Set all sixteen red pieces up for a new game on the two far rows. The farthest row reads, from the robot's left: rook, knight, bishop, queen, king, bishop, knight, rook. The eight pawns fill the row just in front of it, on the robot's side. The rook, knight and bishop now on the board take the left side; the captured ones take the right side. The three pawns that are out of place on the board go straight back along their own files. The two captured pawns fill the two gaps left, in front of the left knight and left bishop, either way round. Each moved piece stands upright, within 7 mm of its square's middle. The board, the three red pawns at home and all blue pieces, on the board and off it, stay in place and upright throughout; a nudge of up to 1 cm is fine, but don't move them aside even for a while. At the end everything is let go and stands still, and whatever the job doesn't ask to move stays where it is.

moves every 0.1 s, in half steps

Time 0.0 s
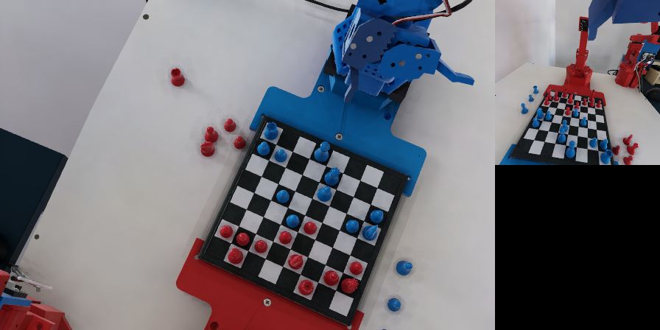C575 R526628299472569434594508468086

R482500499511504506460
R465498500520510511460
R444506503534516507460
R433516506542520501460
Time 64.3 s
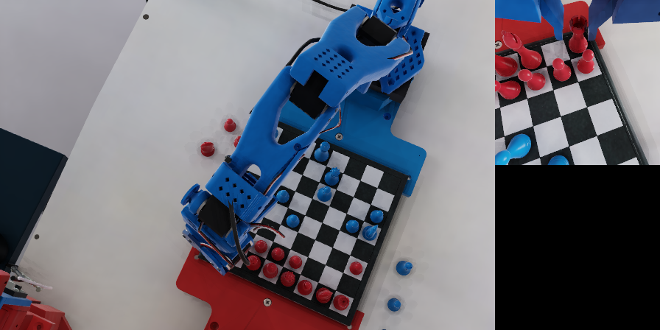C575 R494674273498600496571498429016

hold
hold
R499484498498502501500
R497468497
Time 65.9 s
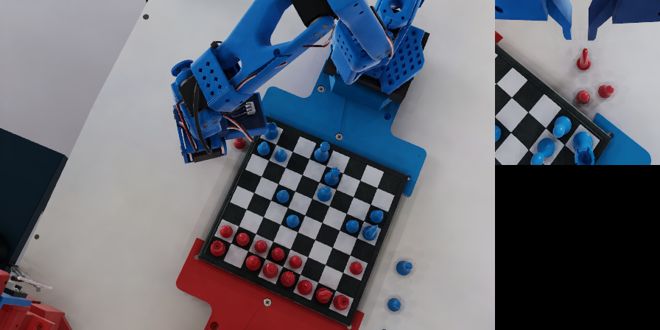C575 R487671301497600497520497402010

R501512508
R500506504
R499502503
hold
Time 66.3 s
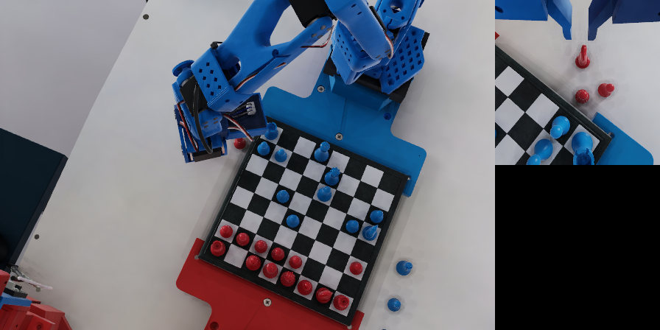C575 R487672301498600497520497402010

hold
hold
hold
hold
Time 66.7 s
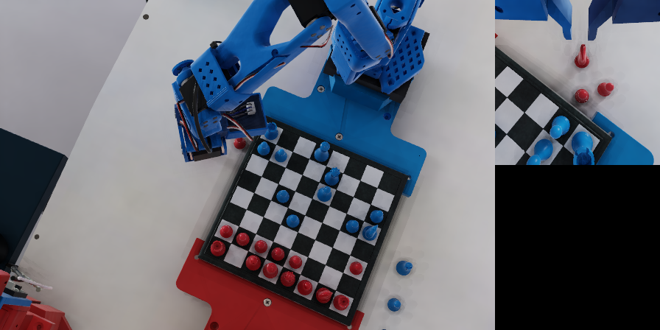C575 R487672302498600497518497402010

hold
R502506504
R502512505501502497500
R504524505
R503532501
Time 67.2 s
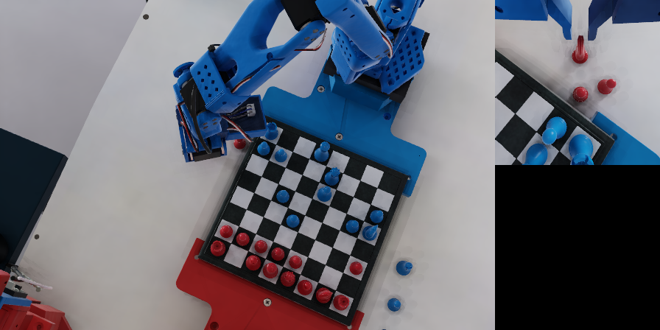C575 R488676302499600497517497402010

R498522501
R496508500
R495500498499500503490
R499498498499500503490
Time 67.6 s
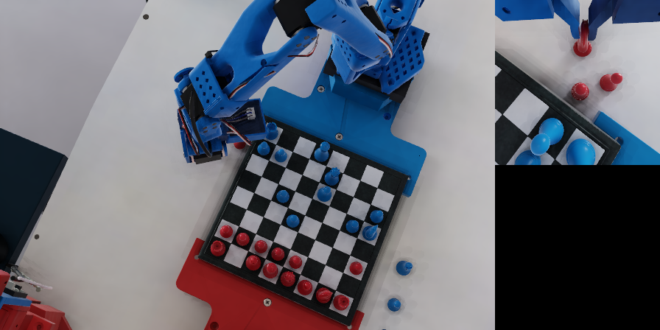C575 R488678302500600498517498401004

hold
hold
R497486499
R497474497499500503497
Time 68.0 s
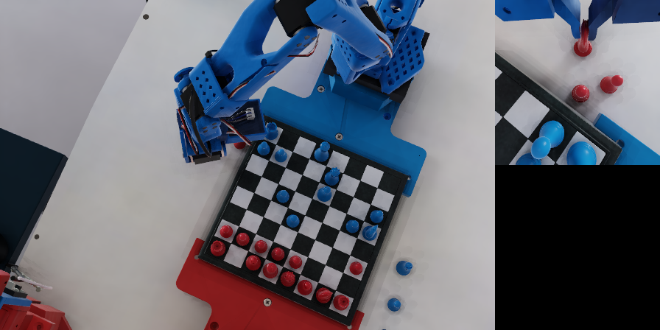C575 R487677302498600497517497401003

R499464498
R504462500501500497497
R505480502
R500492500
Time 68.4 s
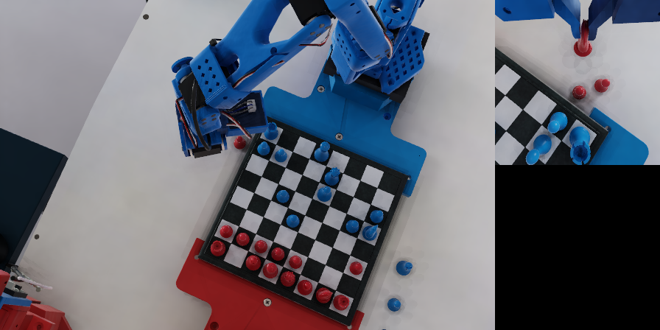C575 R488672303500600498517498401003

R497496499
R498496496
R498496496
R499496498
R497496499
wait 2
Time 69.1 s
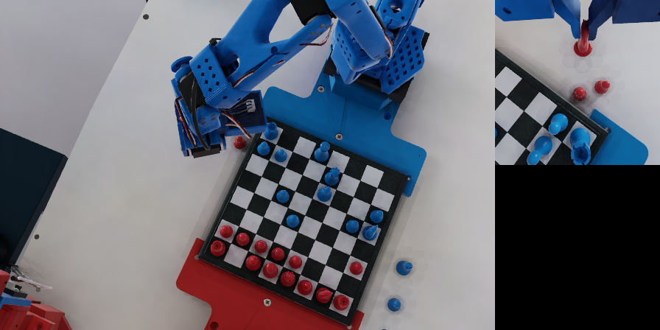C575 R488672302500600498517498401003

hold
hold
R506494478499496503497
R509486457499492503497
R518484437498490501497
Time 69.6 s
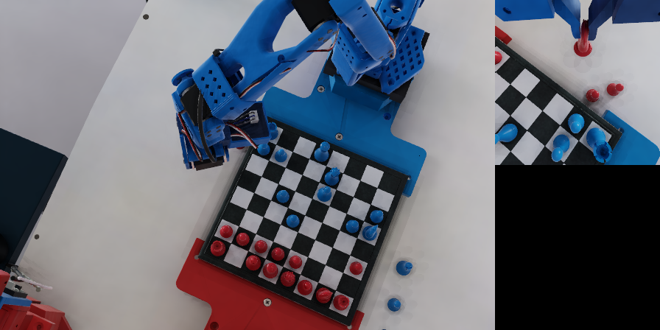C575 R489669297498600497519497402003

R524486430501492497497
R530480419501492497497
R530478415501492497497
R527478422500490500497
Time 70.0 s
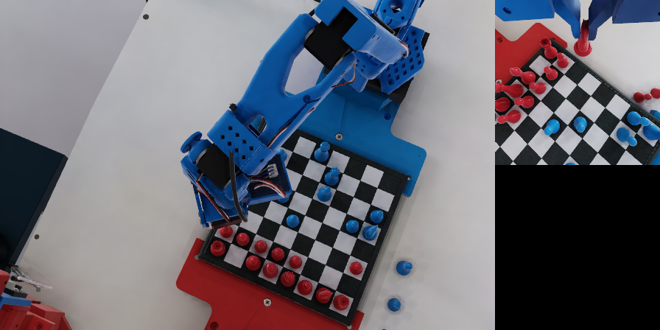C575 R494664280498600496524497403003

R523482433500492500497
R520494447503496497497
R520508456505496496497
R511530475
